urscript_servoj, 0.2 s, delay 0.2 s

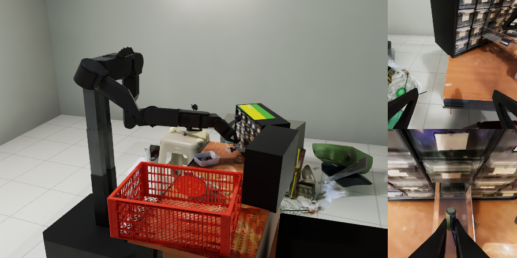R joints -57 -11 27 -28 -16 13 41, 675 70 109, 55 40 -73, 58 -81 -1, 11. L joints -5 -5 2 106 6 0 -31, 439 233 103, 94 0 -34, 1 -100 2, 99. Camera 1076 -1668 822, -32 88 -34, 94 34 0
servoj([-0.9900, -0.1944, 0.4687, -0.4913, -0.2720, 0.2347, 0.7204]) # right
rq_move(227) # right
servoj([-0.0876, -0.0822, 0.0300, 1.8487, 0.1042, 0.0075, -0.5407]) # left
rq_move(2) # left

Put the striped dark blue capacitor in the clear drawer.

servoj([-1.0239, -0.2064, 0.5255, -0.3777, -0.3160, 0.2320, 0.6572]) # right
rq_move(244) # right
